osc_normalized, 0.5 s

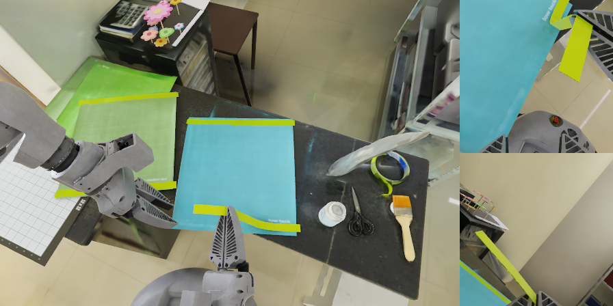R 418 -171 159, 100 -1 0, -1 -78 63, 1. L 413 -38 152, -15 -45 -88, -85 -39 35, 41. Camera 289 -203 707, 45 6 -89, 4 -100 -5

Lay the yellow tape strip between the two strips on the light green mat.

[-0.012, -0.155, 0.261, -0.120, 0.005, -0.001, 0.99, -0.019, 0.025, 0.194, -0.370, 0.193, 0.384, 0.29]
